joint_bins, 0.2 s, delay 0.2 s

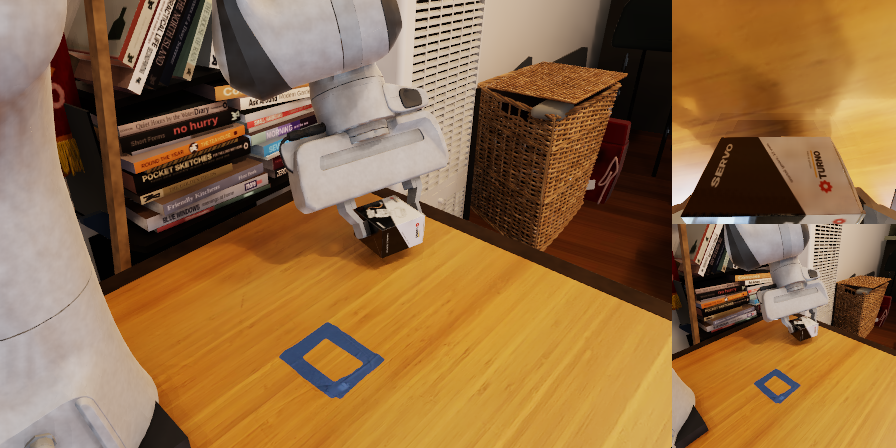R joints 5 21 1 -146 -55 141 25, 379 -12 42, -12 -52 -84, 97 -23 1, 57. Camera -33 -352 374, 58 61 -54, 71 -71 -3

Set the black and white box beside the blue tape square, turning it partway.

122 124 122 120 131 131 133 173
